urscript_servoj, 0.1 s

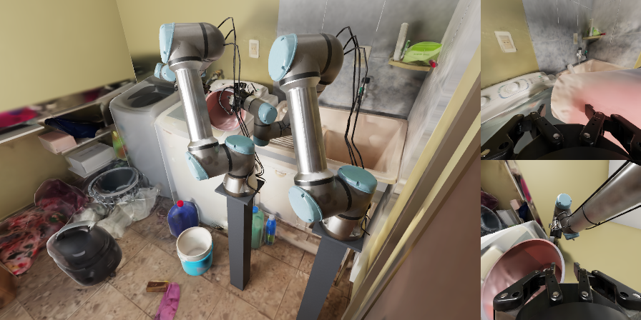R joints 141 -60 119 -241 -79 108, 283 429 1094, 47 88 3, 26 -17 95, 46. L joints 146 -65 91 -104 -153 -71, 420 652 1031, 69 -57 -45, -67 -74 -8, 87. Camera -656 -177 1442, 71 42 -56, 51 -86 0
servoj([2.4564, -1.0461, 2.0783, -4.2016, -1.3724, 1.8899]) # right
rq_move(122) # right
servoj([2.5551, -1.1415, 1.5964, -1.8109, -2.6685, -1.2346]) # left
rq_move(1) # left

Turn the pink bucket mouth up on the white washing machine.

servoj([2.4639, -1.0295, 2.0665, -4.2079, -1.3801, 1.8913]) # right
